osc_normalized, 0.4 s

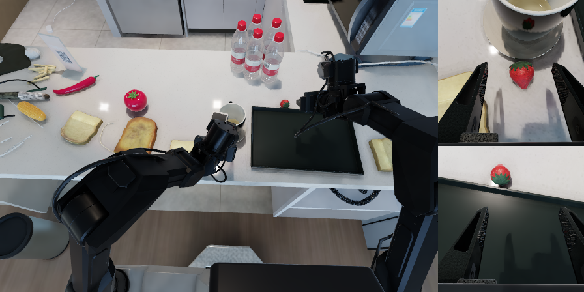R 523 -220 125, 65 9 -75, 13 -99 0, 65. L 400 54 77, 71 -18 -68, -25 -97 0, 63. Camera 73 45 693, 45 2 -89, 4 -100 0

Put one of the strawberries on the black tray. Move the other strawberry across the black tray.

[0.224, 0.121, -0.175, -0.012, -0.013, 0.017, -0.28, 0.002, 0.000, -0.014, 0.006, 0.001, 0.002, -0.23]
